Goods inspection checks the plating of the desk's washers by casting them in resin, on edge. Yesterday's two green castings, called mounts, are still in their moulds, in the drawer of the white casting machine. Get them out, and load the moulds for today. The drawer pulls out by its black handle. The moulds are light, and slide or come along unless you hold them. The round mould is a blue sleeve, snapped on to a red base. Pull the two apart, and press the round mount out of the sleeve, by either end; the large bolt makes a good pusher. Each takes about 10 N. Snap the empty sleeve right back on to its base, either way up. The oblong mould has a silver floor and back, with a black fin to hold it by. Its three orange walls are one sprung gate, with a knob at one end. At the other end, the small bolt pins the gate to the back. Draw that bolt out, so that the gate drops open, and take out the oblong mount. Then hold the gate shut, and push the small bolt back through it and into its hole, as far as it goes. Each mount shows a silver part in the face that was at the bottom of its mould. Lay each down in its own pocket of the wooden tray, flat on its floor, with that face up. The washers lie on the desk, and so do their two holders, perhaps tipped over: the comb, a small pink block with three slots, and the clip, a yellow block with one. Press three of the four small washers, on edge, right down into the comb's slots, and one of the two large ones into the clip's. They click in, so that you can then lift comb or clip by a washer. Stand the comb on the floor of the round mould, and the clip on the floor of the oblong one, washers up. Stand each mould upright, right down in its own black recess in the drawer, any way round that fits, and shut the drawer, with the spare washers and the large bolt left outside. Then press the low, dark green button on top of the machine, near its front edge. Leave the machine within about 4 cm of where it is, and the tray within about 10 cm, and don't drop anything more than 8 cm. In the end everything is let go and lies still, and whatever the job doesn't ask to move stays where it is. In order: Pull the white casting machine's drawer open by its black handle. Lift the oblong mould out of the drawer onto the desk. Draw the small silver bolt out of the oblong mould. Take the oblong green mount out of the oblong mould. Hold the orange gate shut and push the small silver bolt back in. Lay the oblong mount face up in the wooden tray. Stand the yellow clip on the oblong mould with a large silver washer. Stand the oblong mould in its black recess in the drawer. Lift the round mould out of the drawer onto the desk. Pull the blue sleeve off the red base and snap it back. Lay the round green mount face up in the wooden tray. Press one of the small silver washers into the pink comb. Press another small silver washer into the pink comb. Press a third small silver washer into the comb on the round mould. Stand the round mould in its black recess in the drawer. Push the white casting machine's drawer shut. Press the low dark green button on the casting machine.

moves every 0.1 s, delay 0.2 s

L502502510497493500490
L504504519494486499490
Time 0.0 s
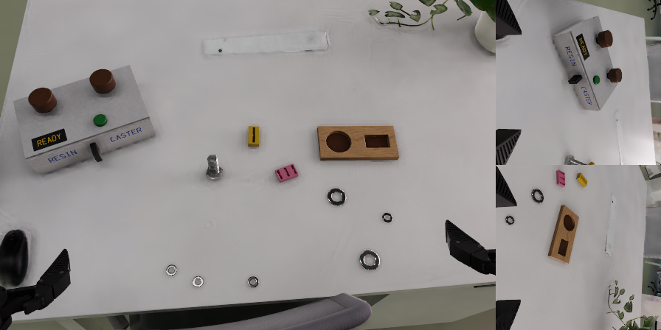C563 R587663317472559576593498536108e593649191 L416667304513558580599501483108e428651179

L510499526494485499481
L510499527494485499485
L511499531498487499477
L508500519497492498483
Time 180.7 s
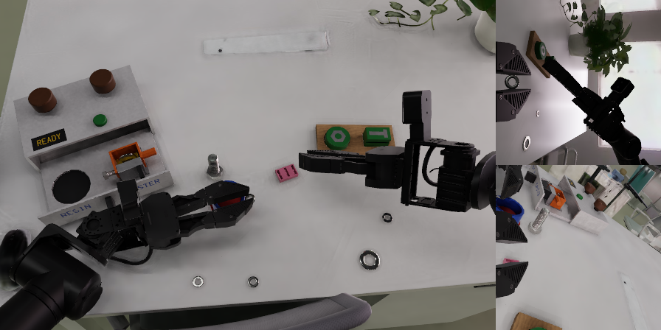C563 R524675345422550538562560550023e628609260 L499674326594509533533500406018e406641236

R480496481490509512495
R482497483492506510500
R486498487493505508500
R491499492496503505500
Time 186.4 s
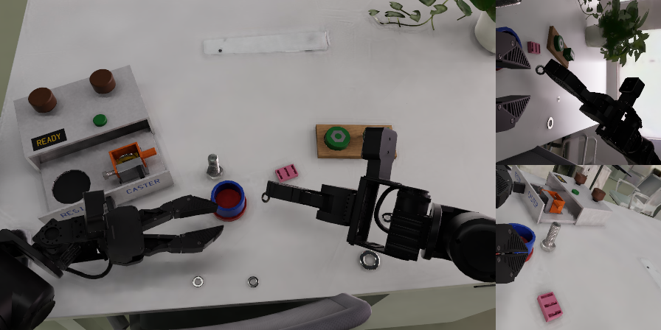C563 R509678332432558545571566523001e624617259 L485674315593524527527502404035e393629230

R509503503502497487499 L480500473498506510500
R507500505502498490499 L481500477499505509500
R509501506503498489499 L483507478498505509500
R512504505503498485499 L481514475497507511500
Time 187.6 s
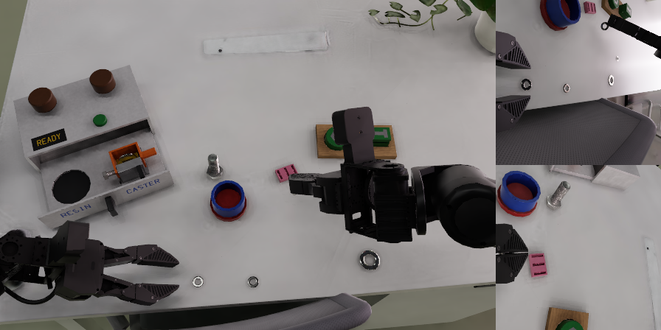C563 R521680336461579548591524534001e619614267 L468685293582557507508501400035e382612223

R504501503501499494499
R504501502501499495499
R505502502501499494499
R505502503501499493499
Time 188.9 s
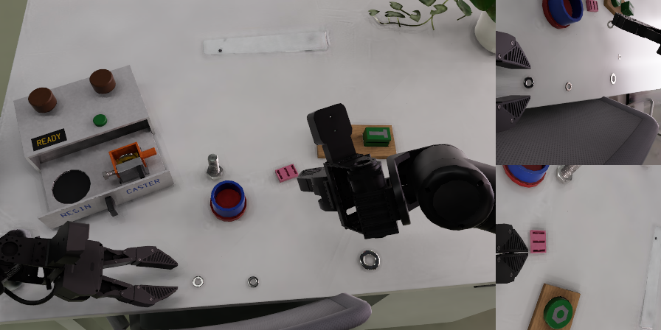C563 R526682340479584550592500538001e613612273 L468686293581558507508500400035e382612223

R493504517 L513509501
R493505518 L509508502
R493504518500501500499 L508507502
R495503512 L505505502
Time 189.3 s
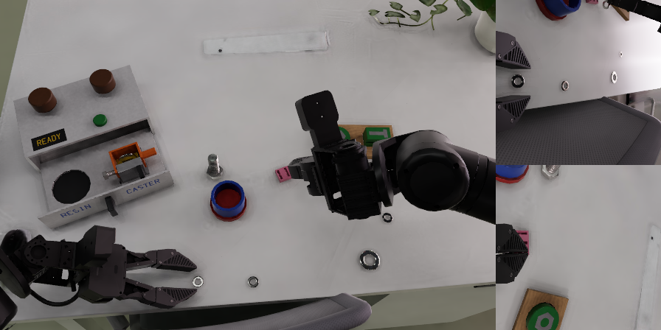C563 R523684347480584550593500537001e608613277 L475691293582558506508500400035e385617225

R498504505 L504504502
R500506502 L503504502
R501506500 L502503502501500500465
R500505499 L500502502501499500465
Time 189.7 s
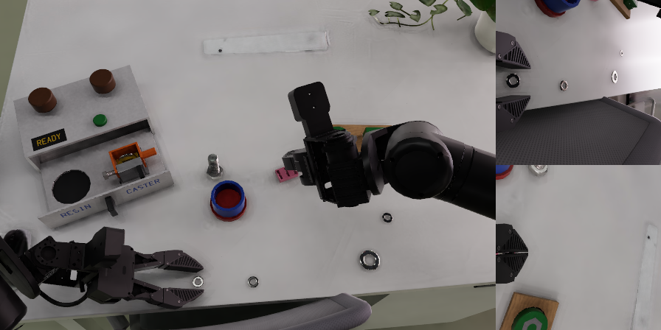C563 R521685351480584551593500537001e605614279 L477692293582558506508500400035e386619226

R500504499 L499502501500499500476
R500502500 L499502500500500500483
R501502499 L499502500500500500483
R501502499 L500502500500500501483
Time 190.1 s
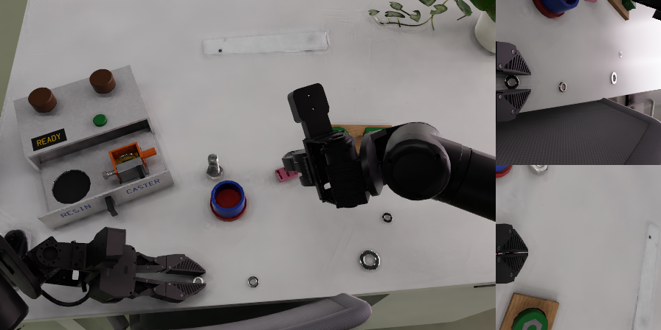C563 R521686352480584551593500537001e604614279 L478692294582557507508501400018e386619226

R500502499
hold
R501503499
R501505499 L499502500
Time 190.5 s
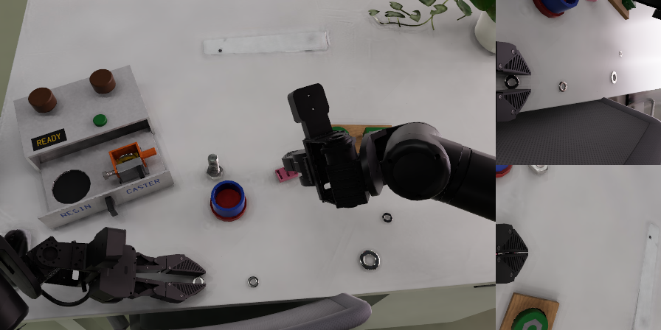C563 R521686352480584551593500537001e604614279 L478692294582557507508501400018e386619226

R501506499
R501507499
R501509498
R501509498
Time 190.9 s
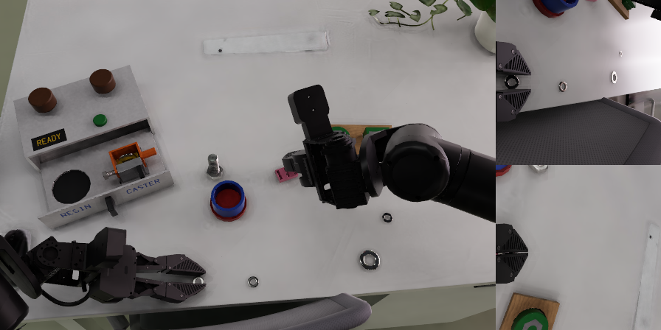C563 R521687352480584551593500537001e604614279 L478692294582557507508501400018e386619226

R501509498
R500506499
R501506498
R501506497
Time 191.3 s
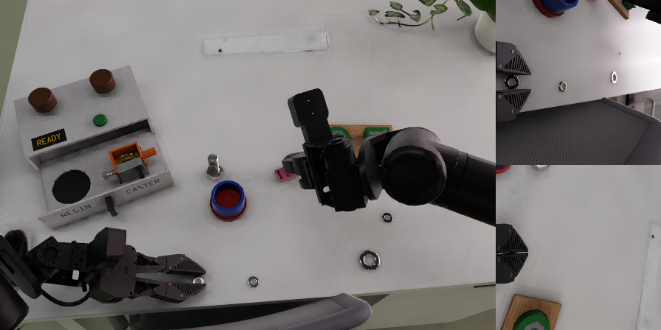C563 R521689352480583551593500537001e604615279 L478692294582557507508501400018e386619226

R501506497
R501506497
R501506497
R502506496
R502506496
R502505496
R502506496
R502506496
R502505496
R502506496
R502506496
R501503497 L499494500
R501501497 L499487500
R501501497499500499514 L509482513501497494490
R501501498499500499508 L519480525502495488490
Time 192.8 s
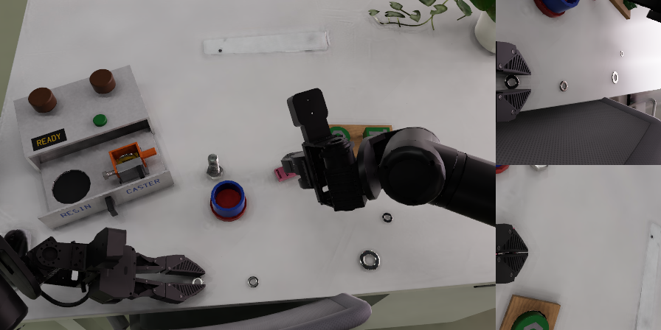C563 R521689352480583551593500537001e604615279 L477692293581558507508500400018e386619226

R500501499499500500506 L515488520502496490490
L513489520502496491490
L518485526502494488490
L515487520502496490490
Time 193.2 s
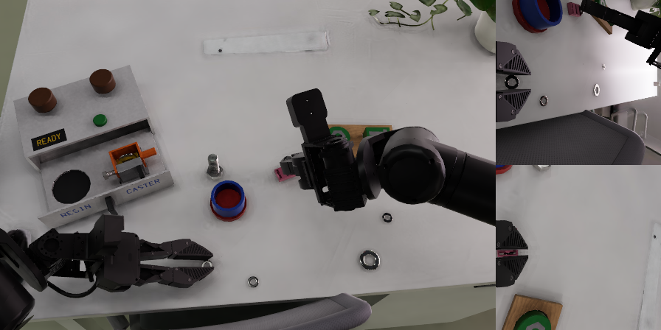C563 R521689351480584551593500537008e604615279 L482687301587548513514501401018e388622228

L514489519502496490490
L517485526503494488490
L514488519502496491490
R500490500 L513488520502496491490
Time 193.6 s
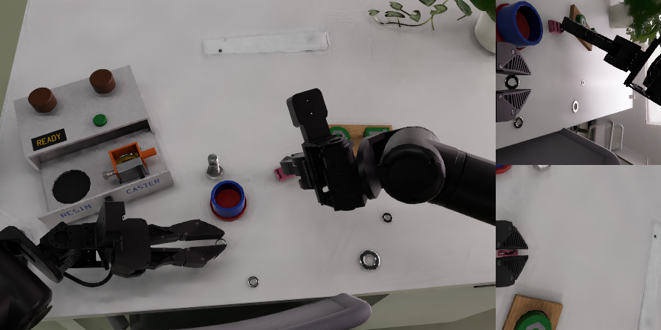C563 R521689351480584550593500537008e604615279 L488682310592535520521502402018e392628230

R500480500 L517484526503494488490
R500481502 L514487519502496490490
R498488497500501507500 L512488520502496490490
R496493491498502513500 L516484526503494488490
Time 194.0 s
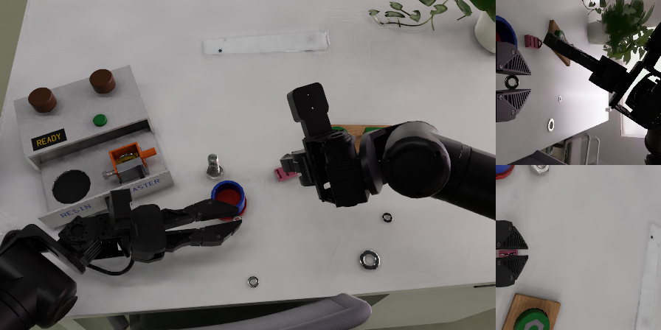C563 R521685351480584550593500537008e605614279 L495678318594522527528501404018e399635234

R499498491498502510500 L514488519502495491490
R498498490498502511500 L504494509500498496490
R494495488497502516500 L499496504
R496495487497503517500 L500495501
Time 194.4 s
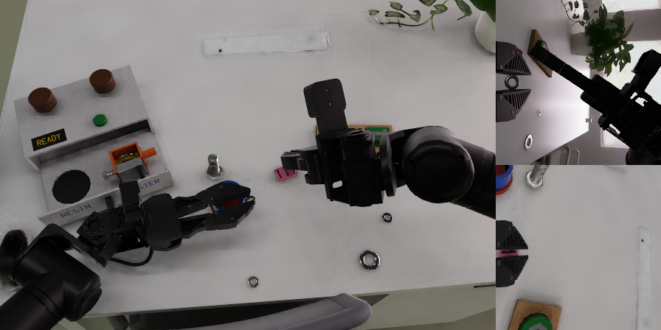C563 R519681349469581549593515534008e610614275 L500675325594510533533500406018e405640236

R496495486497503517500 L500495501
R495495485496503517500 L500495501
R496495486496503517500e515509478 L500495501
R495495486497502517506e513509477 L500495501
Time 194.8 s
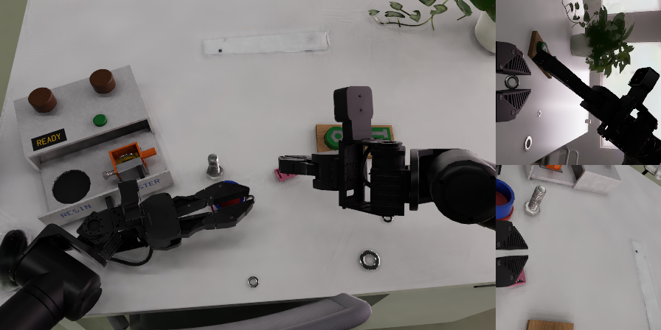C563 R516678344450573547587539530008e617615268 L499675326594510533534500406018e405640236

R496496486497503517506 L500495501
R496496486496503517505 L500496501
R495496485496503517500 L500497501
R498500491498502509500
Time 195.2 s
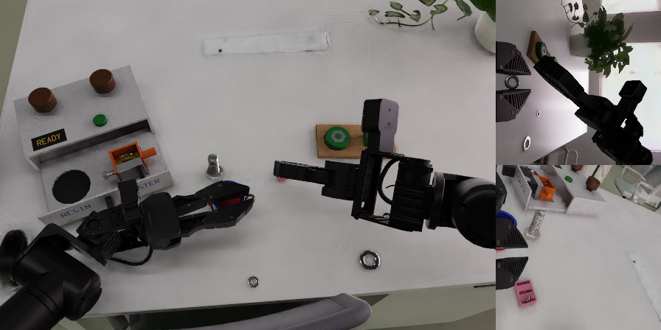C563 R513674340435560546574562525012e623618260 L499674326594510534534499406018e405640236

R498501491498501508500
R496495492498501511500
R498499490498502510500
R499500494499501505500
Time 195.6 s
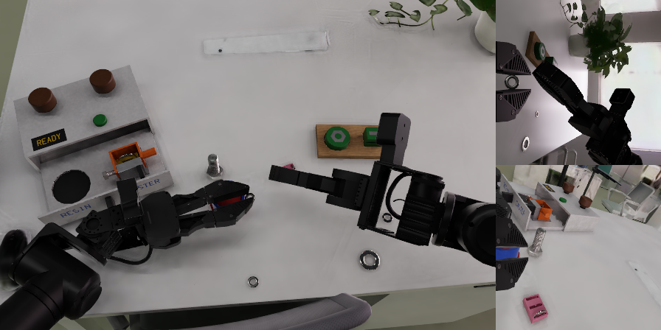C563 R511672336426549546563575521014e625619256 L499673326594509533534500406018e405640237

R499501494498500504500
R498497495499501506500
R499499494499502507500
R498499492498501507500
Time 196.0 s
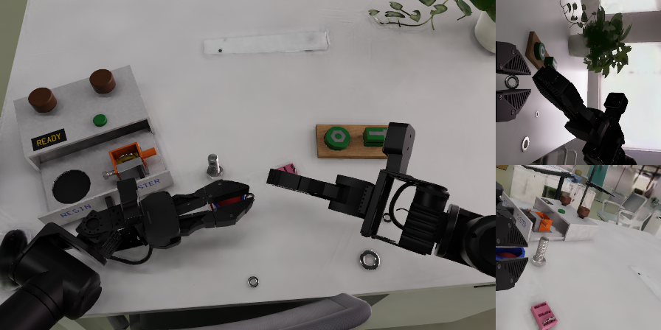C563 R510671334422543546555581519014e626619253 L499673326594509533534500406018e405640237

R499500493498501506500
R500500497499500503500
R500501498
hold
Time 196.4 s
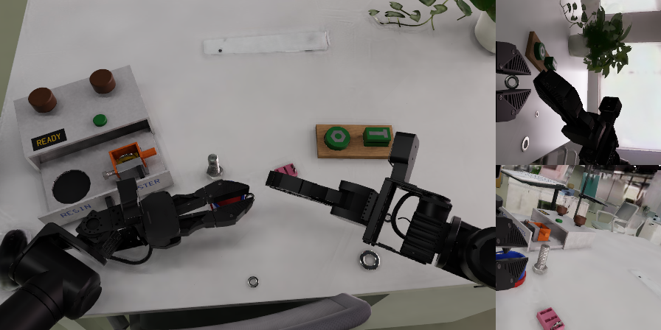C563 R509670332419536546548586516014e627620251 L499673326594509533534500406018e405640237

hold
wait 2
R495504498
R490506497
R487507495
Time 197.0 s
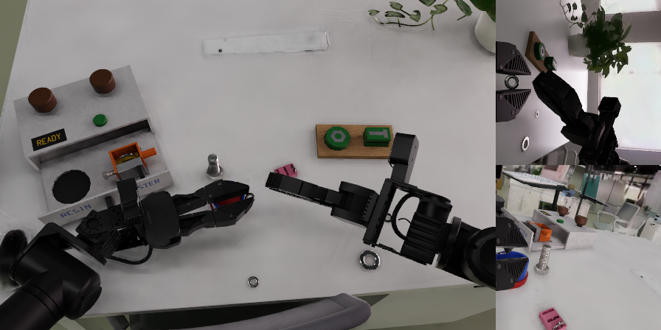C563 R509670332419536546548586516014e627621251 L499673326594509533534500406018e405640237

R492506496
R494506496
R494506497
R493506496
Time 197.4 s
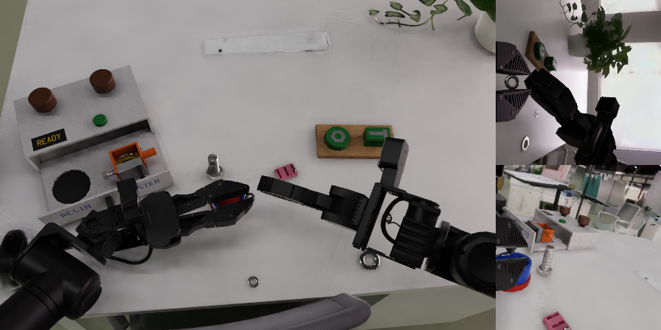C563 R505672331419536546548586516014e625623252 L499673326594509533534500406018e405640237

R494505497
R494505497
R495504497
R496504497
